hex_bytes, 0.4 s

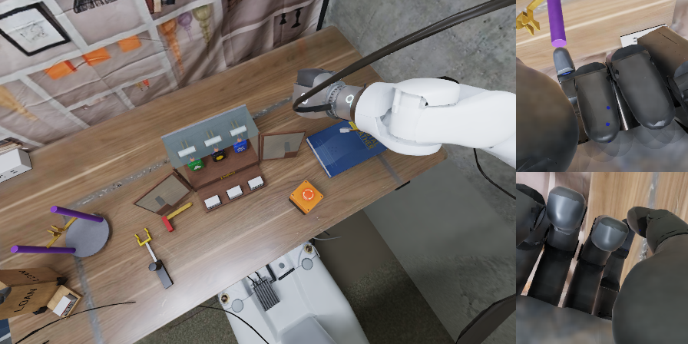R 140 471 350, 37 64 67, 87 0 -48, 0, tips -37 -156 231, -40 -161 231, -11 -127 172, 11 -127 167, 23 -134 139. L -532 532 -55, 6 98 17, -75 -8 66, 43, tips -75 139 221, -75 193 222, -32 148 128, -13 151 125, 2 166 111. Camera 776, 0 94 33, 100 0 0

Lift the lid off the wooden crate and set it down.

800800800800800800FFF800800800800800800800800800800800800800800800A5D85379980B70965783E800800800800800800800800800800800800800800800
